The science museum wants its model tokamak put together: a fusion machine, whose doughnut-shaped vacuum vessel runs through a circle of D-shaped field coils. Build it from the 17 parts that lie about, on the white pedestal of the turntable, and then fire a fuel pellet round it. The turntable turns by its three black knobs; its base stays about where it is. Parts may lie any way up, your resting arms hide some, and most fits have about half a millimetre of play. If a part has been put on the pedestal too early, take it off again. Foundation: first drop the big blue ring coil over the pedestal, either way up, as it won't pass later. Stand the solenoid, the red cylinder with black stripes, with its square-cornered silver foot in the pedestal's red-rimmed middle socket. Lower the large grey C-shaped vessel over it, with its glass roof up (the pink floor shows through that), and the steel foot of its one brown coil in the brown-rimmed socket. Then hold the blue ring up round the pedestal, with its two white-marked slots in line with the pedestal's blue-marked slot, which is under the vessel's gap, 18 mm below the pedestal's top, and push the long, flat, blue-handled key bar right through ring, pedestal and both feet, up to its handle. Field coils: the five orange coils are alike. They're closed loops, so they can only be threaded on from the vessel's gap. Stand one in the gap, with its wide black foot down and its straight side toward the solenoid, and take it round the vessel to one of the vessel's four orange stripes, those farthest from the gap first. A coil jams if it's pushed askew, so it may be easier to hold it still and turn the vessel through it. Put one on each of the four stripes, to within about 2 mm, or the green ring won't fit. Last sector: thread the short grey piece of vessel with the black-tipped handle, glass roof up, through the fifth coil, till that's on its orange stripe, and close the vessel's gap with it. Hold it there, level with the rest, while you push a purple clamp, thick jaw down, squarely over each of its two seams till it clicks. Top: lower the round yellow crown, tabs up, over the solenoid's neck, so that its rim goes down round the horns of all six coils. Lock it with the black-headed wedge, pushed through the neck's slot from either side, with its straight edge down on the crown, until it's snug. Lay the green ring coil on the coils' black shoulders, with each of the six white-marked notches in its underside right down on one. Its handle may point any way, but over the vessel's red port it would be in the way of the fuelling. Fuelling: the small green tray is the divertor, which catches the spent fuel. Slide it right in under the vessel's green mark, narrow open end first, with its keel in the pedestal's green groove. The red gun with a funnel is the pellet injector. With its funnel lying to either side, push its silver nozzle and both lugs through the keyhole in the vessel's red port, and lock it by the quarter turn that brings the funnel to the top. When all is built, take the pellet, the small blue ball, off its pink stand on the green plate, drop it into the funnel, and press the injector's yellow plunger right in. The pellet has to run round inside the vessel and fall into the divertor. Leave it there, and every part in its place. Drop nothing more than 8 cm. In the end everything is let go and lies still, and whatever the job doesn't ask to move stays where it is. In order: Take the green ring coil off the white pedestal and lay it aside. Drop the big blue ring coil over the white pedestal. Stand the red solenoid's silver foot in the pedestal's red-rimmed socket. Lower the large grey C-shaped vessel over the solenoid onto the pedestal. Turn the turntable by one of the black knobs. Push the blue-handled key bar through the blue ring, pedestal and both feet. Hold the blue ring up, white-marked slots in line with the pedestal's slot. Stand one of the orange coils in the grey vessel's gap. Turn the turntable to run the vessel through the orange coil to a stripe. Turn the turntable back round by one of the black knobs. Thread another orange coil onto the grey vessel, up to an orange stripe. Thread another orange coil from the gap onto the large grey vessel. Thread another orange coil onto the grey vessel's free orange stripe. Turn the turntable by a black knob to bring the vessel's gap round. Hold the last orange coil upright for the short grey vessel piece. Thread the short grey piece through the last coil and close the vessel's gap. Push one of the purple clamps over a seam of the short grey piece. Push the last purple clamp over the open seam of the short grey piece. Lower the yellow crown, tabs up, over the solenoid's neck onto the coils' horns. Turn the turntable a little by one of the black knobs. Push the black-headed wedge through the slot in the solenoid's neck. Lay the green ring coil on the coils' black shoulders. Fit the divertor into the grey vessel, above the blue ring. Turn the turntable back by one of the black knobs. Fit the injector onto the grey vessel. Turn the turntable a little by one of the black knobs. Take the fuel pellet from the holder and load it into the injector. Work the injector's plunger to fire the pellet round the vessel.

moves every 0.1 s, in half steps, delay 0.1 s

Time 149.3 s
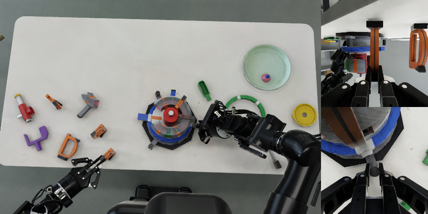C578 R535831308460590520453499412018e586721270 L448819274571526566432500573012e392750202

R498500536504498500500 L500484498
R496500540 L500478500
R494500542 L500476498
R497500524 L498488498
